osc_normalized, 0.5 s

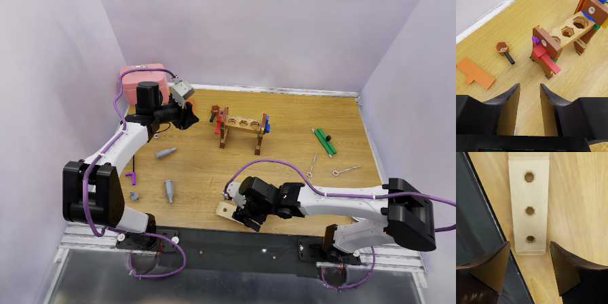R 92 -34 42, 14 47 -87, 96 -29 0, 61. L 389 181 202, 63 -68 -38, -73 -68 -1, 30. Camera -171 36 843, 54 2 -84, 6 -100 2

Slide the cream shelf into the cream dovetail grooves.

[0.008, 0.022, -0.041, 0.000, 0.000, 0.000, -0.43, 0.000, -0.001, -0.002, 0.000, 0.000, 0.000, 0.31]
